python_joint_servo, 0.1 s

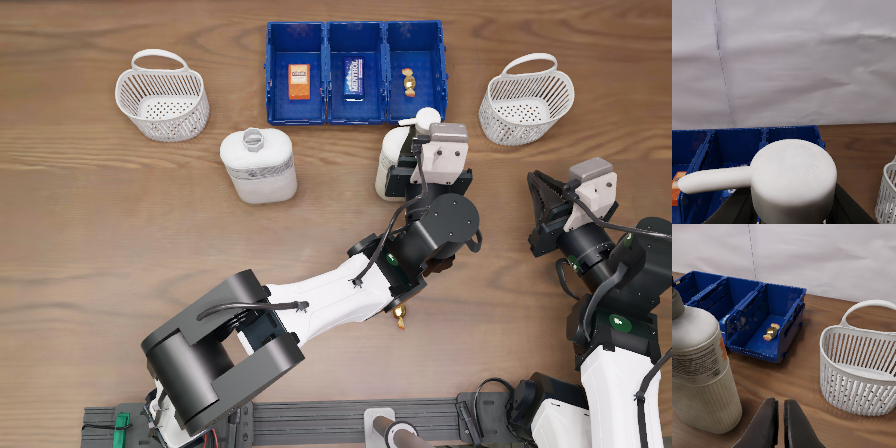R joints -19 49 20 10 -39 -11, 303 -245 199, 90 34 -26, 35 -94 -2, 6. L joints -59 110 63 39 -55 -6, 373 -98 219, 100 -6 -8, -6 -100 -1, 31. Camera 30 36 908, 29 -2 -96, -3 -100 1
right.servo_j([-0.334, 0.861, 0.347, 0.175, -0.679, -0.189])
right.gripper.move(0.006)
left.servo_j([-1.030, 1.926, 1.096, 0.684, -0.957, -0.096])
left.gripper.move(0.031)

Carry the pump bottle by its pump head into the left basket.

right.gripper.move(0.007)
left.servo_j([-1.034, 1.824, 1.093, 0.583, -0.960, -0.098])
left.gripper.move(0.000)
